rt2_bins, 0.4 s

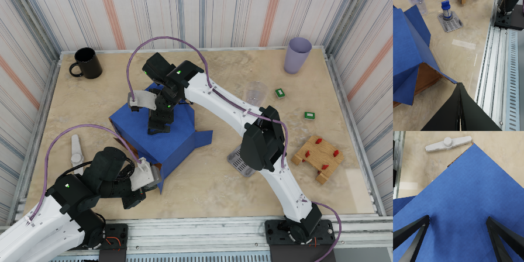R 317 131 159, -2 50 -87, 100 3 0, 90. L 112 122 130, 22 -67 -71, -95 -31 0, 0. Camera -169 -2 936, 50 0 -87, -2 -100 -1

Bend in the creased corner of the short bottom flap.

0 128 128 128 128 128 128 0 129 128 128 128 128 129 255
